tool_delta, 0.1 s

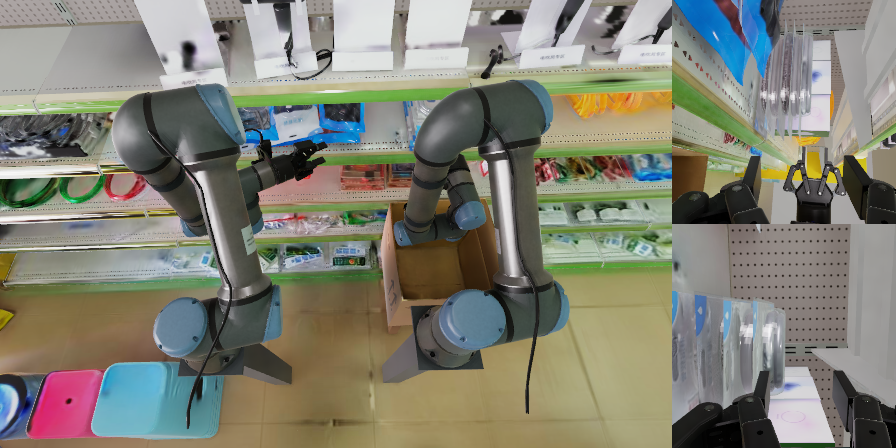R 303 817 741, -13 0 99, 0 -100 0, 45. L -57 823 670, 84 15 53, 13 -99 8, 58. Camera 953, -2 89 46, 100 2 0

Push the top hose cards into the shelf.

R501506487500500500501 L500500500500500500499
